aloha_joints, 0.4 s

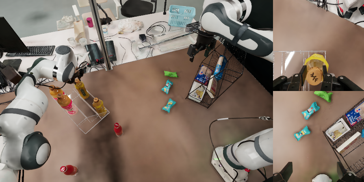R joints 8 -2 1 -93 -1 83 4, 497 -456 450, -16 -3 -99, 5 -100 2, 88. L joints -20 48 -4 -60 15 116 -56, 763 264 203, 20 11 -97, 48 -88 0, 36. Camera 52 55 1047, 50 -17 -85, -31 -95 0
[-0.354, 0.830, -0.076, -1.055, 0.269, 2.018, -0.985, 0.41, 0.136, -0.027, 0.010, -1.628, -0.016, 1.441, 0.077, 1.00]

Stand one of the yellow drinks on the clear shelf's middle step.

[-0.377, 0.805, -0.065, -0.933, 0.263, 1.885, -1.076, 0.00, 0.136, -0.027, 0.010, -1.628, -0.016, 1.441, 0.077, 1.00]
